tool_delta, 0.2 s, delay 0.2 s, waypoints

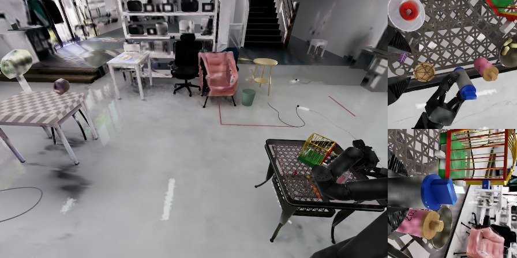R 1213 994 880, -63 29 72, 75 -4 66, 41. L 1065 876 762, 51 82 26, 86 -46 -24, 35. Camera 1055, 0 59 81, 100 0 0

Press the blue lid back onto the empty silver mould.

R487502502500499504459 L500500500500500500499
